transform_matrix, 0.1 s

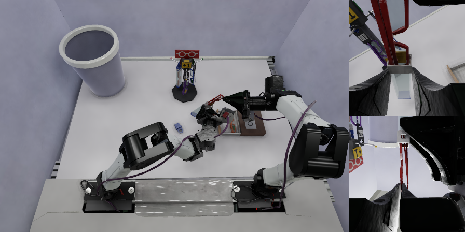R 312 -167 224, 23 90 -37, -97 20 -10, 3. L 322 -104 154, 98 -19 7, -14 -88 -45, 30. Camera -112 42 851, 49 0 -87, -1 -100 0
right matrix: 0.015 -0.974 0.227 0.312 -0.380 0.204 0.902 -0.167 -0.925 -0.100 -0.367 0.224; gripper: 0.003
left matrix: -0.148 -0.138 0.979 0.322 -0.430 -0.883 -0.189 -0.104 0.890 -0.450 0.071 0.154; gripper: 0.030

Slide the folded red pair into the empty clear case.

right matrix: 0.023 -0.974 0.227 0.316 -0.386 0.201 0.900 -0.168 -0.922 -0.109 -0.371 0.222; gripper: 0.000
left gripper: 0.000
